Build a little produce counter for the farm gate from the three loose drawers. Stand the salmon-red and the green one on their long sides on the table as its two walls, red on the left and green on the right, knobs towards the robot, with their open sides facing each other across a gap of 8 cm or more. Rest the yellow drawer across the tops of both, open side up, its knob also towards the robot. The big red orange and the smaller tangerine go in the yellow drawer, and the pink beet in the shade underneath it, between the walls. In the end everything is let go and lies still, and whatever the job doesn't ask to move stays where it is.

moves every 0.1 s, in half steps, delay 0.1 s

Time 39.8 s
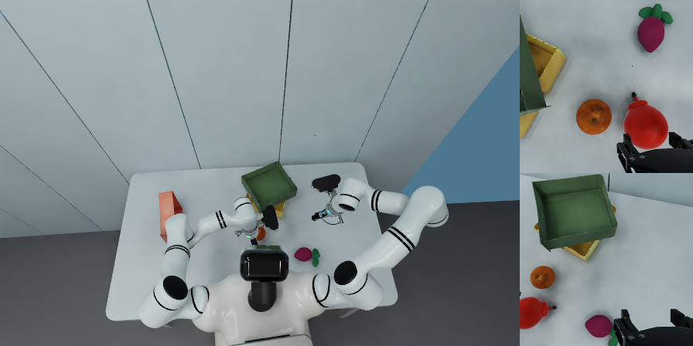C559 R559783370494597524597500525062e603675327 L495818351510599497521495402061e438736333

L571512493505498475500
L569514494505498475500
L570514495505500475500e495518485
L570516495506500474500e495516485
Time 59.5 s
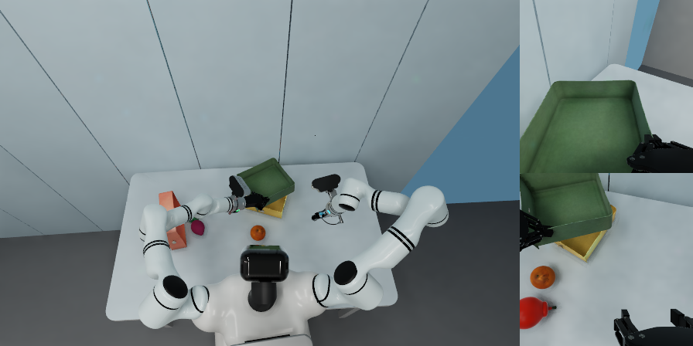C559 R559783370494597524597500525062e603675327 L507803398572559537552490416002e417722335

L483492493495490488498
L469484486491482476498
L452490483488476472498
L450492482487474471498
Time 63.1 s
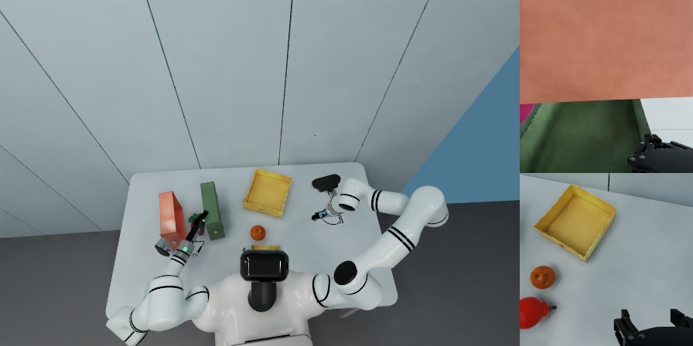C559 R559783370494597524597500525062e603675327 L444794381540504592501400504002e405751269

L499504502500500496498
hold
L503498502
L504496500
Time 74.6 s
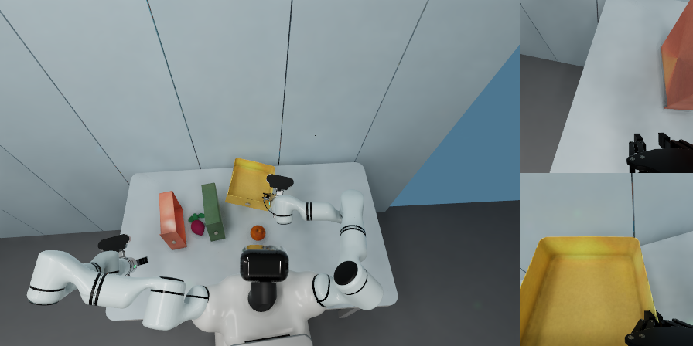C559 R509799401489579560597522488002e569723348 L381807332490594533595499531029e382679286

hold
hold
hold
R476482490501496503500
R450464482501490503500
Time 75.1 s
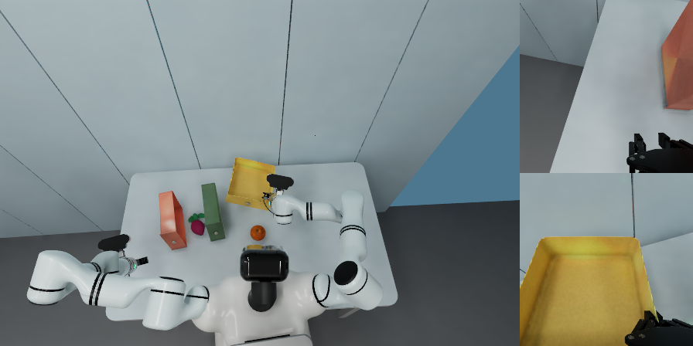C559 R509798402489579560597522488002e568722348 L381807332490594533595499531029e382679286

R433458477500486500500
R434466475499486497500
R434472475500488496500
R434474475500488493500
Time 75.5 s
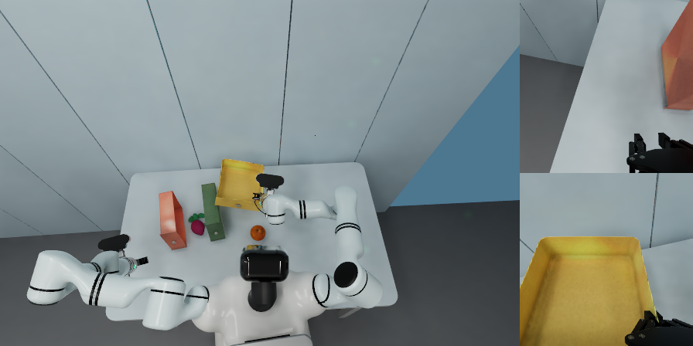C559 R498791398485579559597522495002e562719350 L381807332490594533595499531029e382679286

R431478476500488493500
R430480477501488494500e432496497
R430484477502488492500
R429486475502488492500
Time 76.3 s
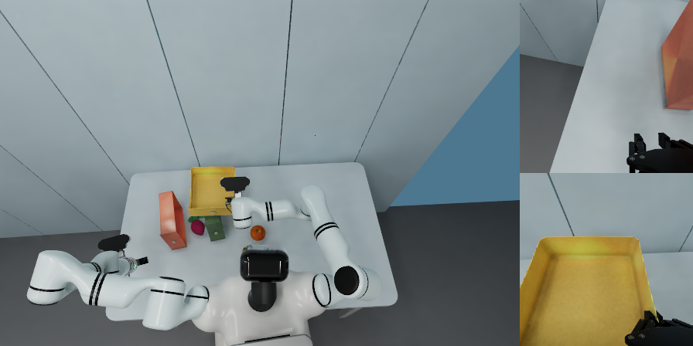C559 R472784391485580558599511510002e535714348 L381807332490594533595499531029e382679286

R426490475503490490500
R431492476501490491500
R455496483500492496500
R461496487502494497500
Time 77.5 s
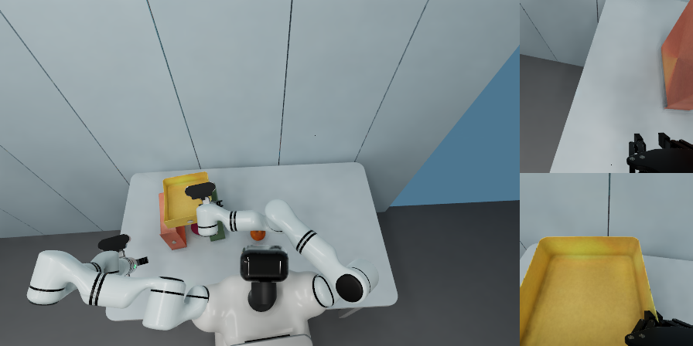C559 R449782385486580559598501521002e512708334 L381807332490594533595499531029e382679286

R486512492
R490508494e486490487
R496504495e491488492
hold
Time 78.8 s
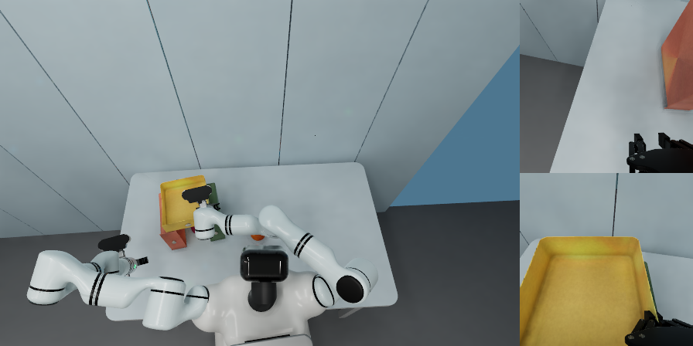C559 R446786383486580558597500523005e509708331 L381807332490594533595499531029e382679286

R503504499498500499522
R503502499498502499506e495494497
hold
hold
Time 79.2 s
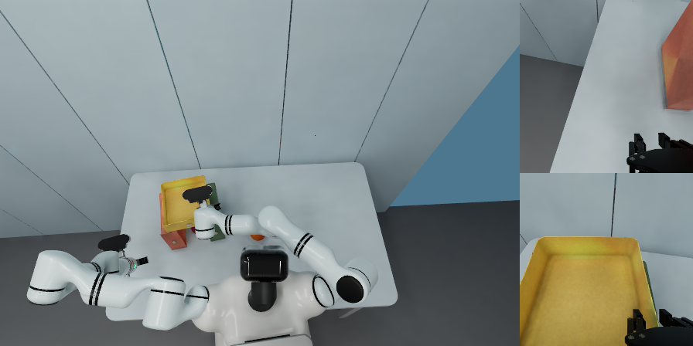C559 R447786383486580558597500523030e509708331 L381807332490594533595499531029e382679286

hold
hold
hold
hold
hold
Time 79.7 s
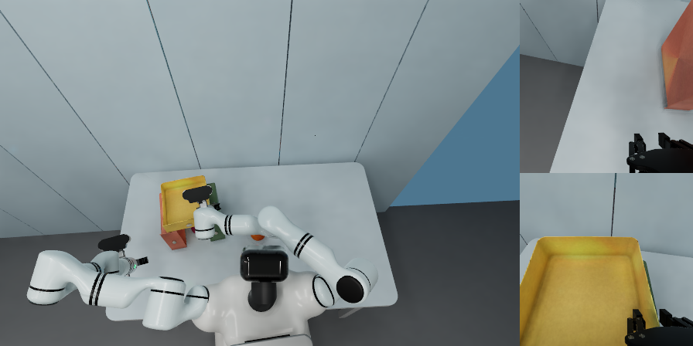C559 R447786383486580558597500523030e508707331 L381807332490594533595499531029e382679286

hold
hold
R499472497 L524504507502510501500
R500444496 L546510513505520503500
R509430496503494499500 L563514516506526501500
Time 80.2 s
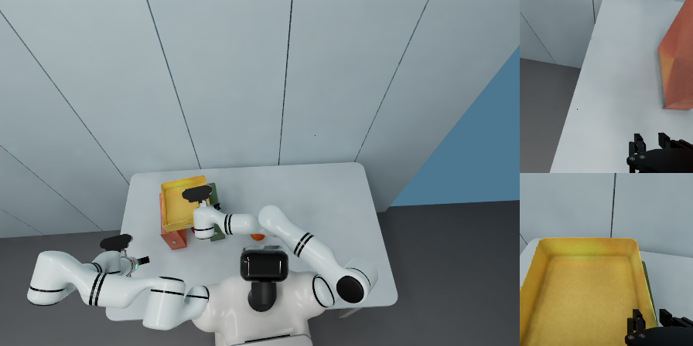C559 R447783383487581558597500523030e509705332 L383807334491593534596500526029e382680285

R522432499503488499500 L563516511505528503500
R545468503503480499500 L567514516505528503500
R564500510503474499500 L571514518506528501500
R574526508499472497500 L569514522506528501500e491548495
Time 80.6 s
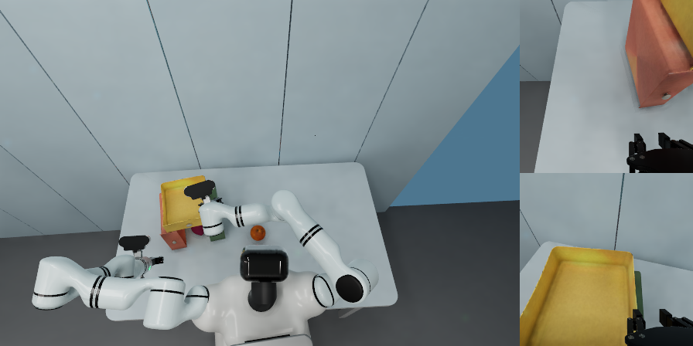C559 R452774382480579558594499534030e519699340 L396810337496592539600502507029e380688284

R570528511501472498500 L570514520508528502500e493550496
R567530509501472498500 L569516513507524500500
R566532506501472498500 L570514515506526501500
R563534507503472499500 L571512518506526501500
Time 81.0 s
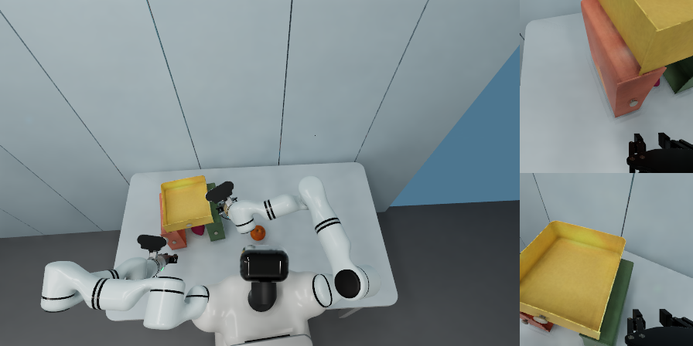C559 R464780382470579553584496554030e538700350 L410813341502590544599504487029e379697285

R564536505503472499500 L572512519506528501500
R562538501503472499500 L572512516508528502500e503554502
R560542500503474499500 L572512516509526501500e505558499
R555546497504472498517 L571516509507522500517
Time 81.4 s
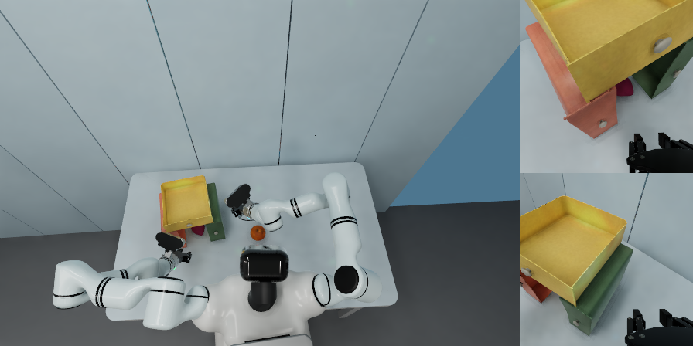C559 R476787383460578548570493571030e557703353 L423815345510587548594507467029e379707288

R554548495505472499517 L570514511508524502517
R549552492506472497511e579548479 L573512515508526502511
R547556488506472497500e573552473 L571512514508526502500
R548558486504476498500 L569512513508524502500e519556504
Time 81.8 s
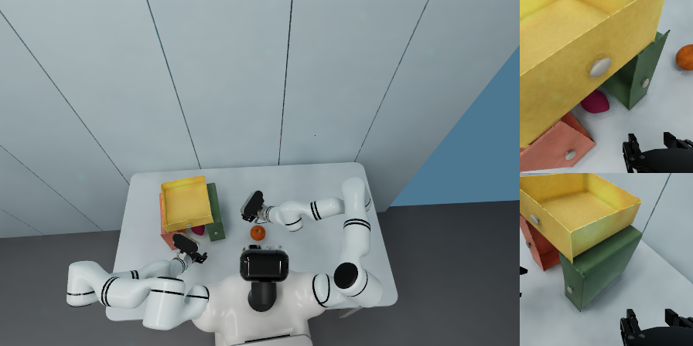C559 R485796382452577542552487584047e572709351 L437818347517585550587511452046e382717290

R551556488506474497500 L573512510509524501500e520558498
R549550492508472498500e558528469 L572514507507520500500
R553552489506472497500e556528468 L571512509508524502500
R557552489506476497500 L572510516510526503500
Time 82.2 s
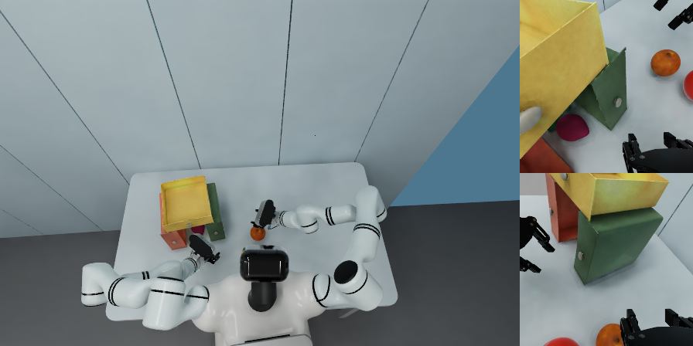C559 R494807379445576535532480593047e583714346 L451820349524582551577516438046e386727292

R554550490506474497500 L570510520510526503500e528540516
R554548490506472497500 L569510524510528503500e526534520
R552544494508472498500 L568512526507528500500
R546540492505476499500 L560510535509534501500
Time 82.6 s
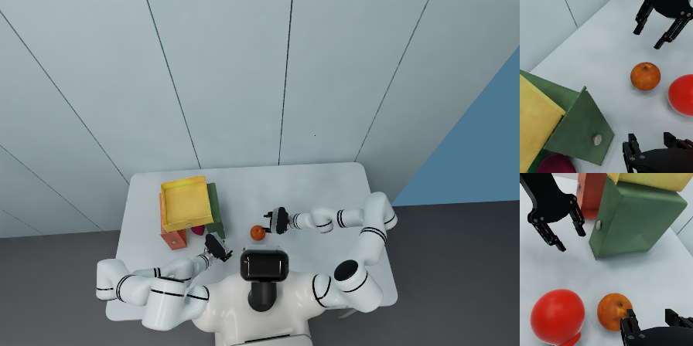C559 R504817377440575527512474596047e590717342 L464823353532580551563522426046e391733298

R539538493504482498500 L555506544511536502500
R521520496503490499500 L533502531507520500500e512500523
R509520493501492498500 L527502530505518499500e510500518
R504520493502490501500 L522508529503520499500
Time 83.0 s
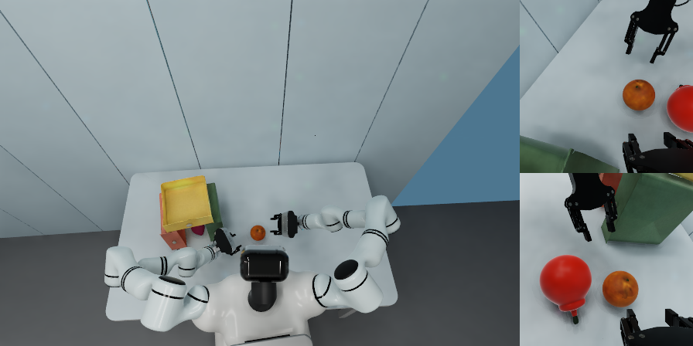C559 R511823376439575523500471596047e592719340 L473824360541577548547527416046e394733307

R506522497503492499500 L524504535506520501500
R503514495 L517500522504512500500
R499512495500496500500 L514506513503506499500
R497514498 L512512512500506500500
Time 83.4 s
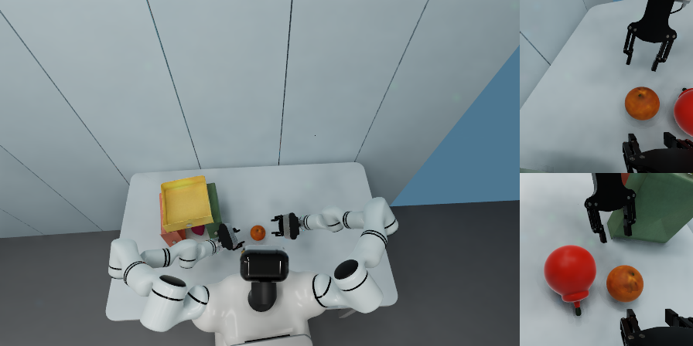C559 R512826376438575521496470595047e591721339 L477825365546576546538530413046e396732312

R497514498 L512512512
R496512495500498500500 L512508512503504499500e510514499
R496510495 L512508507e507516492
R498510496 L508508502
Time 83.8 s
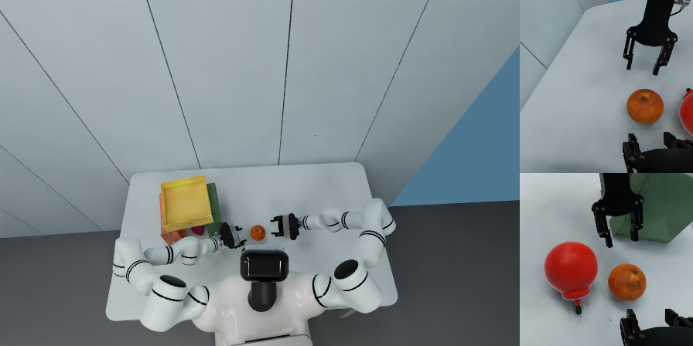C559 R511828376438575521494469595047e590722339 L479828368547575545535531412046e399733313

R498508496500498500500 L509506505500502500500
R498508496 L508506507
R498508496500498500500e503514490 L508506507
R499506495e503514490 L505504503
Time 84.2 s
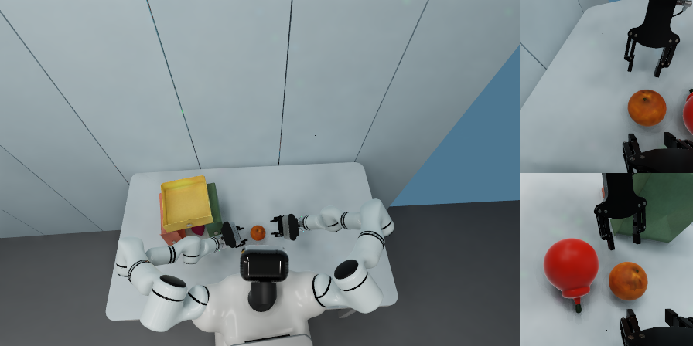C559 R511829377438575521494469595047e589724339 L480829369548575545535531412046e400734314

R501506494
R500502496
hold
hold
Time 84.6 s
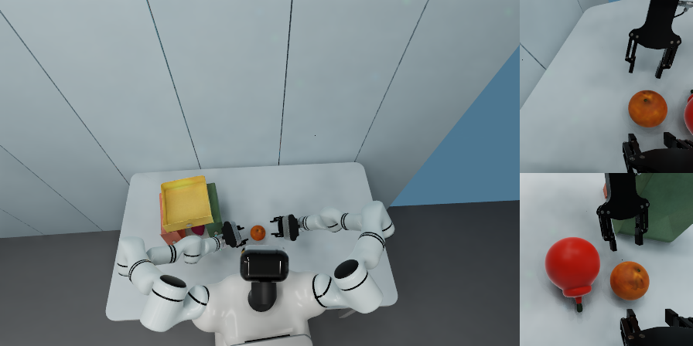C559 R511829376438575520493469595047e589725338 L480829369548575545535531412046e401735314

R491518495 L507516500
R484534495 L511534502
R479542492 L516540500
R478538494 L520536502
R478530494 L521526503
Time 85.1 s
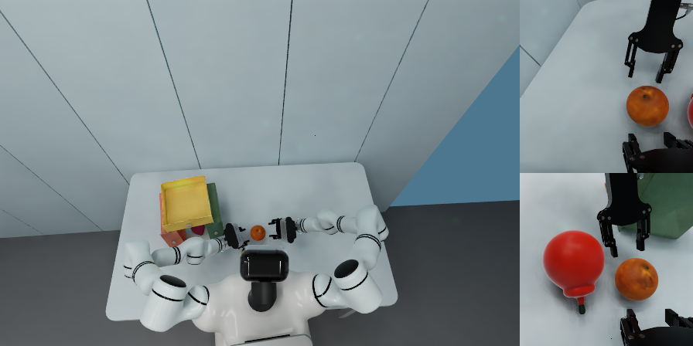C559 R509835376438576520493469595047e586730337 L482836370547576545535531412046e404739314

R478524494 L520520505
R475512495 L522510506
R474504497 L525502508
R475500499 L524498510
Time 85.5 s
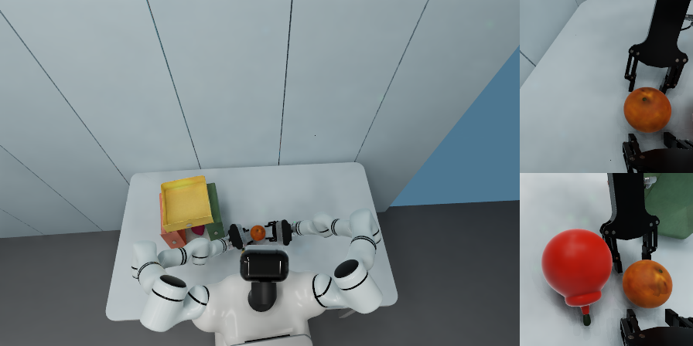C559 R505839375437575520493469595047e582734337 L486839371548576545535531411046e408743314

R477498500e490510497 L520498509
R487492499e499504497 L511494504
R492488498 L507488500
R495474497 L508472498
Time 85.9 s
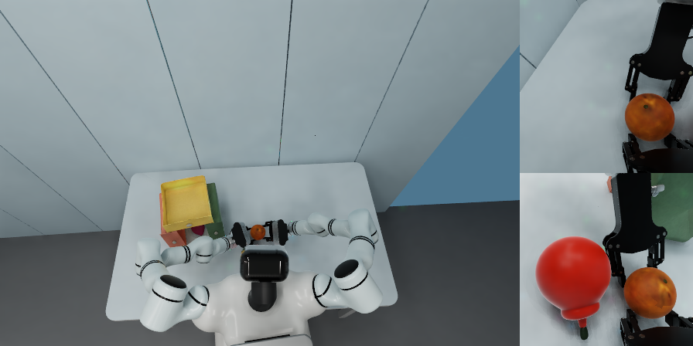C559 R502839375438576520493469595047e581735337 L488839372547576545535531412046e410743316

R494464499 L507462500
R493472500 L506474501e488490500
R494486499 L504488500e494500494
R493494496 L506496497
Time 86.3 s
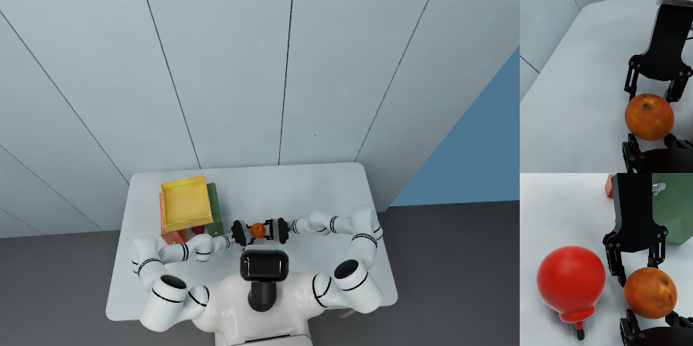C559 R502835375438576521493469595048e583731339 L488834372547576545534532412046e408740317

R493496496 L506496497
R494496499 L505496499
R494496499 L505496499
R494496499 L505498499
R495496497 L505498499
R495498497 L506498497
R495498497 L505498499
R495498497 L505498499
R495472497 L505472499501504498500
R495446497499498502500 L506446497
R495426501 L506426501
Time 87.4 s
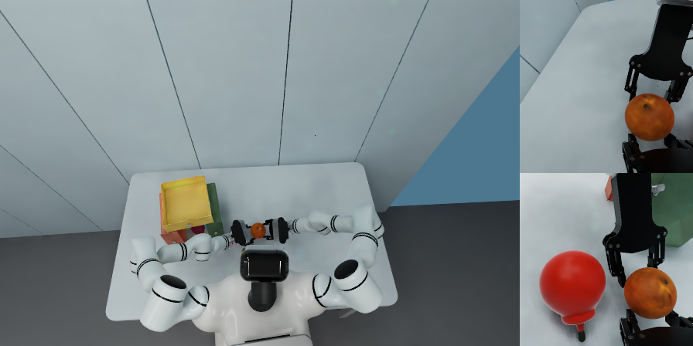C559 R502832375438576520494469595048e584728340 L488831372547576545535531411047e407738318

R495418501 L505418503
R495410504503498502500 L505412503
R495406504 L507410504504502500500e479454513
R496404502504498500500 L507406504e481452512
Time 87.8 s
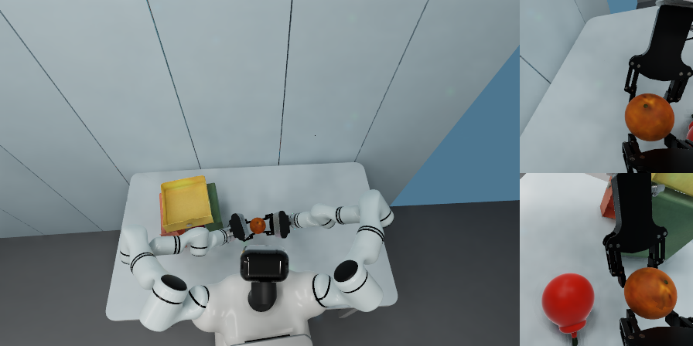C559 R502816375437575520494469595048e587714344 L488816372547576545534531411047e402728322

R496402502506498501500 L506404501
R494398503 L502400504505500499500
R493396505 L502398504
R485394505507500504500 L494396506e487408514
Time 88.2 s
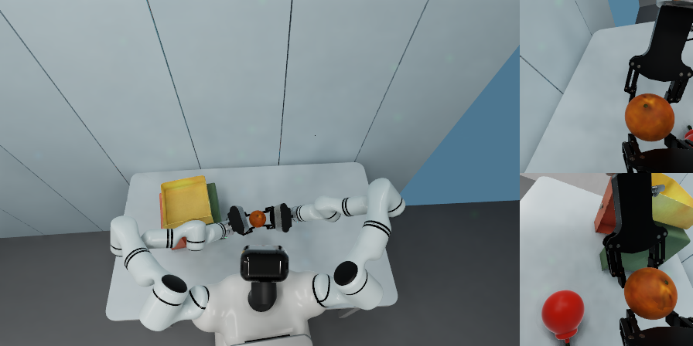C559 R502798375437574522494467594048e589698345 L488797372547575547535533412047e399717324

R485432505501498498500 L494434506
R482432508501496498500 L489434507504502500500
R458422508 L467424509
R435412515500500500500 L444414516507502500500
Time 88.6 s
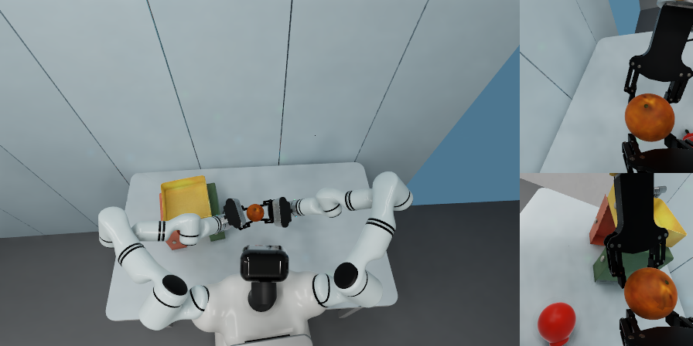C559 R499783375436573523493464593048e588686344 L485783372547575547534534412047e396702324

R424432516 L433436519
R424450516 L430456517
R422468515 L430472517
R421476516502498501500 L430480517503498499500
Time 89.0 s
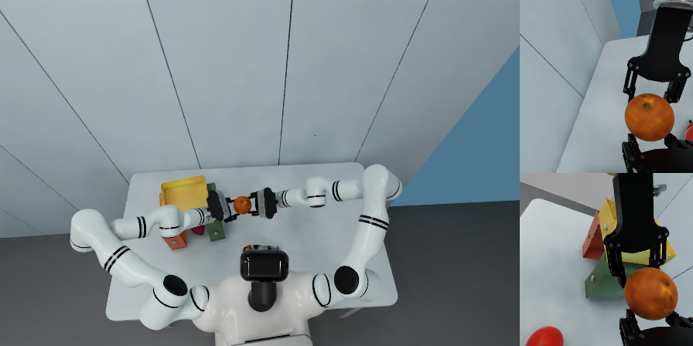C559 R486773377437574523493464593048e578677346 L473772375548574548533536413047e391684315

R421484516e464536523 L430486517
R421488516503498502500e470552524 L428490516502498501500
R428498516 L435486515
R432502521502504501500 L442482520505500499500e503474479
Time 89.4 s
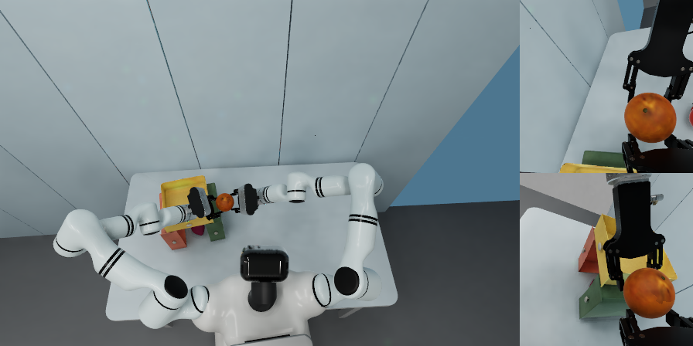C559 R470770379436573523492464593049e569682350 L457771377547574549534536413047e392672309

R426498519e449540516 L434492517
R423498513504498500500e450548515 L427498513502504504500
R425504509 L428500509504508505500
R427506510 L430502508
